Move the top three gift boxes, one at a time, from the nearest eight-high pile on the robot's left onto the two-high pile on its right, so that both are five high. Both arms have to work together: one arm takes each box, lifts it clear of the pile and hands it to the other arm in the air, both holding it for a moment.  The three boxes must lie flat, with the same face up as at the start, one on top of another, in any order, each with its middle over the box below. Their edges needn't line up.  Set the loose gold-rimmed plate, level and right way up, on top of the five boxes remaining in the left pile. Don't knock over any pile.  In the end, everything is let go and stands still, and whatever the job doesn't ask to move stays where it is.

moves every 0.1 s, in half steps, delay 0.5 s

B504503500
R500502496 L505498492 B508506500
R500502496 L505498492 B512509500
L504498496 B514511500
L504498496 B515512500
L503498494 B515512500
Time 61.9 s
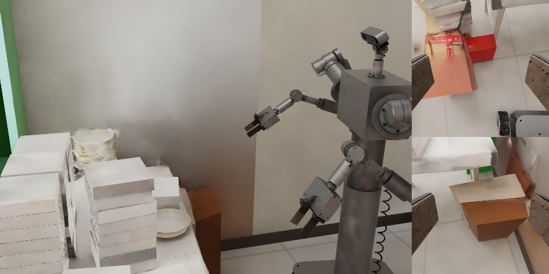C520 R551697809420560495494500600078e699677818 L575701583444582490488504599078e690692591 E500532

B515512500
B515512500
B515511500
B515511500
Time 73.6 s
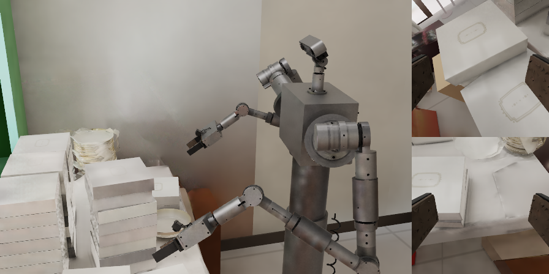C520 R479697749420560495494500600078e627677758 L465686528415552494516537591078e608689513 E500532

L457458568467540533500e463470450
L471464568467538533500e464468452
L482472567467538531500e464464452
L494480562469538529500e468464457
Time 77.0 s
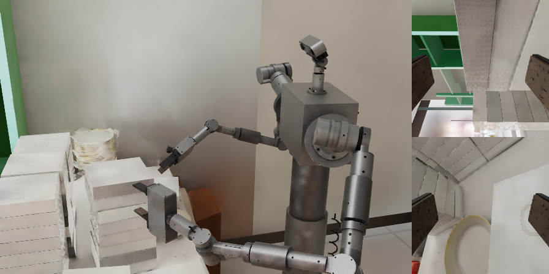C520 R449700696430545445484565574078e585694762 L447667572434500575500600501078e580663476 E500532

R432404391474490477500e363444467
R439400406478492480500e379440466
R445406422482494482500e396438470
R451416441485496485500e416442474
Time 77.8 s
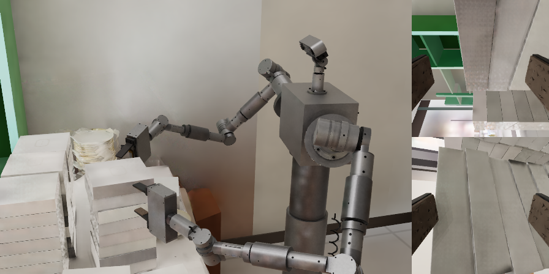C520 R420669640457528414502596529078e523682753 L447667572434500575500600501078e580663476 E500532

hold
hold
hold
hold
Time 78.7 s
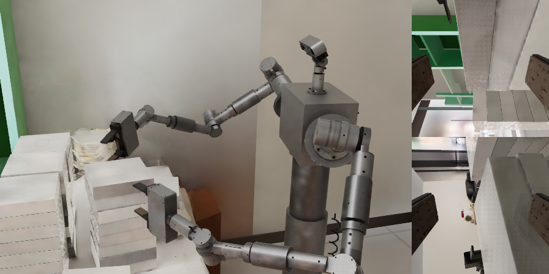C520 R412654630462523411509597521078e509672747 L447667572434500575500600501078e580663476 E500532

R508502485 L493498507
R508502483 L493498509
R508504477 L493498513
R508502483 L495498510
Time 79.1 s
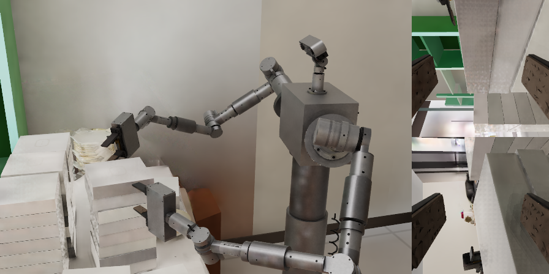C520 R412655629461524411510597521064e509672747 L446666573434500575500600500072e579663476 E500532

R507500485 L495498508
R508502479 L491498511
R508502483 L493498509
R508504483 L495498510
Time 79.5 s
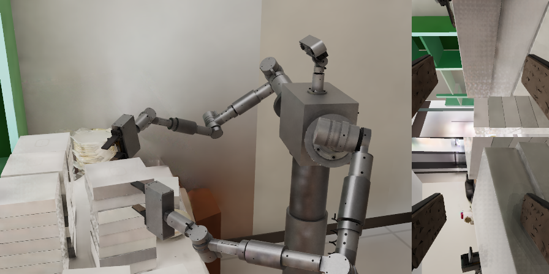C520 R414656625460524411510597522064e510672745 L444666576434500575500600500071e576664477 E500532

R508504479500502500500 L493498511
R507502485 L495498510
R508502483e508506481 L495498510
R510502477e508506477 L493498513
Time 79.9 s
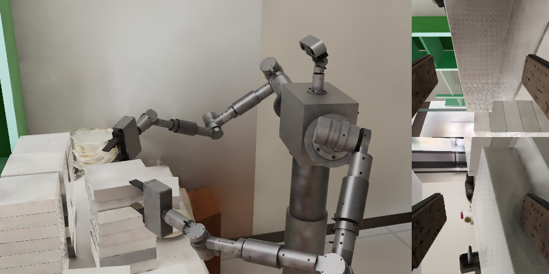C520 R415656621460524411510597522064e510673743 L443666577434500575500600500071e575664478 E500532

R510502483 L493496507
R503500494 L498498502500502500460
L500500500500502500460
L500500500500500500460
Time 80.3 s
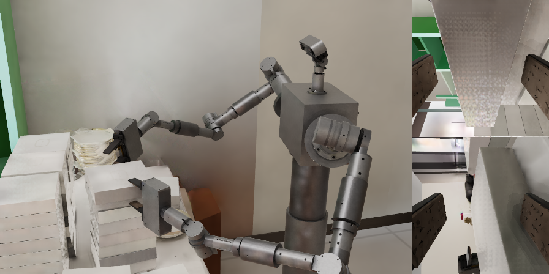C520 R416657618459524412510597522063e510673741 L442665580434500575500600500071e573664479 E500532

L500500500500500500460
L500500500500500500460
L500500500500500500460
R505490509496500502509 L498484500
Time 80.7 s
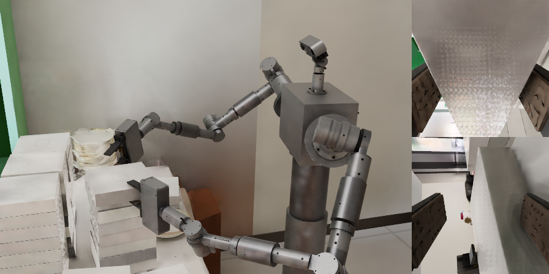C520 R417657616460524412510597522063e511674738 L441666581434500575500600500047e571665480 E500532

R510480519492500503509 L496468500
R520472526490500503500 L494454497
R525466533487500505500 L490440495
R529464531485500507500 L492436497
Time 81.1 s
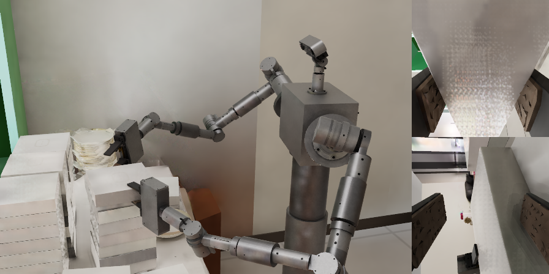C520 R417657616460524412510597522063e512674739 L441666581434500575500600500041e571664479 E500532

R529466529485502507500 L492436497
R534466527485502505500 L492436497
R538466526487500505500 L492438497
R532470521489500505500 L492446499
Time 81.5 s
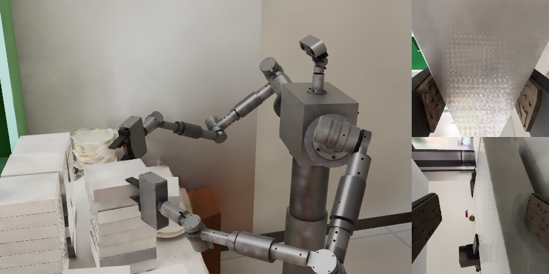C520 R423651618461516409507599514072e515677741 L440658580434501575501600500041e568659476 E500532

R527478515491500505500 L494456499
R515488507 L498476498
L500492500
hold
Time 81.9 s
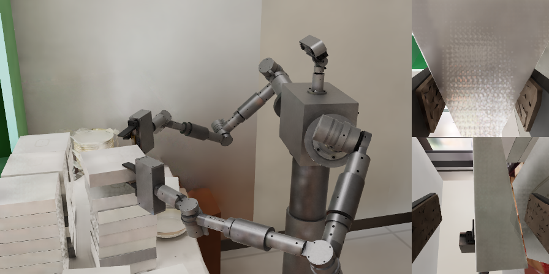C520 R430643625459505409502600504072e522682746 L438645579434501575501600500041e564651472 E500532

hold
hold
hold
R501500490500500500494 L499498508
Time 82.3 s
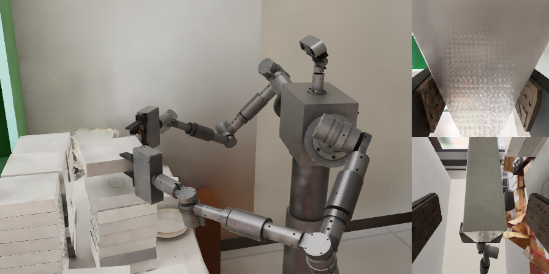C520 R434640626460500409500600500072e525684747 L437640579434501575500600499041e562646470 E500532

R502500482500498500494 L498500516
R502500480 L498500520
R504500480 L496500520
R504502480500498500500 L496498520
R504500478 L498498522
R501500488500498500460 L499498512
R500500498500498500460
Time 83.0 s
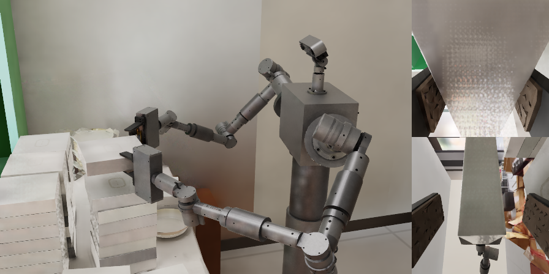C520 R433640625459500409500600500068e525684746 L437640581434501575500600499041e561646471 E500532

R500500500500500500460
R500500500500500500461 L500500500500500498461
R500500500500500498461 L500500500500500498461
R500498498500500498461 L500500500500500500461
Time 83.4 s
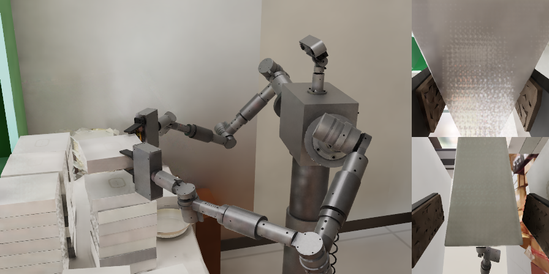C520 R433640622460500408500600500058e524684744 L436640585434501575500600499041e559647472 E500532

hold
hold
hold
hold
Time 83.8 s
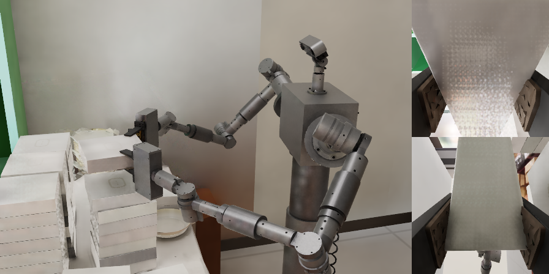C520 R433640621461500408500600499041e524684743 L436640585434501575500600499040e558647472 E500532

hold
hold
L500500502500500500539
L500498502500500500539
L500498500500500500530
L500500500500500500507
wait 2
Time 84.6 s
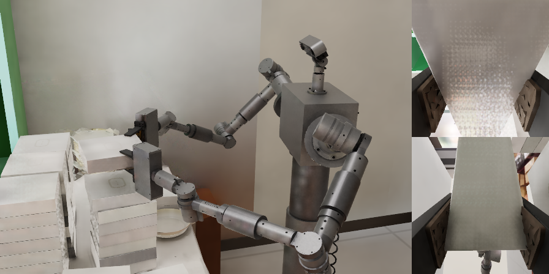C520 R433641621461500408501600500041e524684743 L436640585434501575500600499048e558647472 E500532

hold
R494486524500508500490 L507486489
R490472543500518502490 L512472479
R486456565500526502490 L519454468
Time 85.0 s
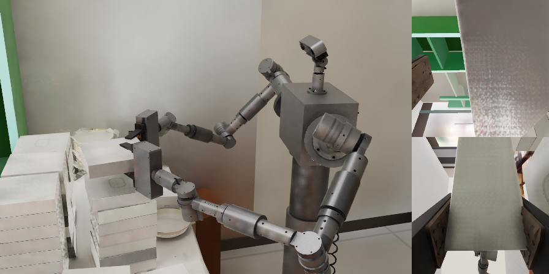C520 R434642620461502408501600501041e524684744 L436639586434501575500600499079e558646472 E500532

R480448582500532500490 L524448460
R481456571502528502490 L519456466
R485464557502524502490 L515464471
R491484529500512500490 L507482485
R497498508 L503496494
hold
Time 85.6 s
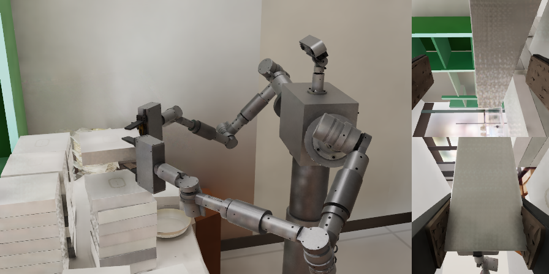C520 R432635630448501414502600500041e527685746 L439631581434500575500600500079e561641468 E500532

hold
hold
hold
R501506510498504502490e516508502
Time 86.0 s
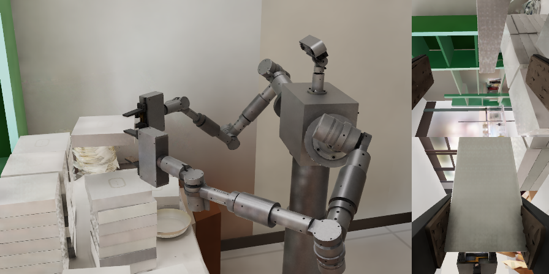C520 R429629640437501422501600501041e529686746 L442625576434500575499600499079e565634464 E500532

R505520537490514503490e560528506
R509534573481528506490e610546508
R516536604477536510490e644550506
R526532621479538510490e654538503
R531522616481536508490e639524500
R521514576489524505490e589510499
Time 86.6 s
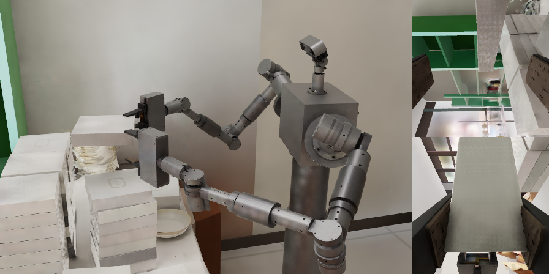C520 R429629642435498424499600498041e533688747 L442625576434500575499600499079e565635464 E500532

R509508529498510502490e534502497
R502502504
hold
hold
